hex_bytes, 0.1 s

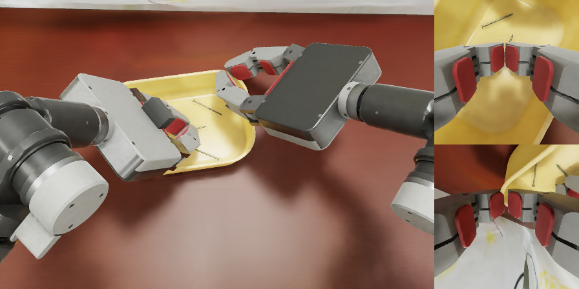R 40 712 322, -55 71 44, -63 0 -78, 9. L -32 756 237, 35 90 27, 60 0 -80, 10. Camera 769, 3 96 27, 100 -3 0

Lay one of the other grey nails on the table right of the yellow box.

800800800800800800E977FF8057FE800800800E86
